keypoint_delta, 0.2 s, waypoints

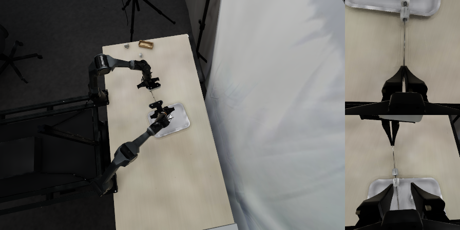R -74 1108 364, -10 82 56, 94 -11 33, 43. L -165 1154 535, 11 95 -29, -91 -2 -41, 2. Camera 1200, 0 96 28, 100 0 0

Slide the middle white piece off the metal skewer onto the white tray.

R486513510500506491504498502 L500500500504500502496500498
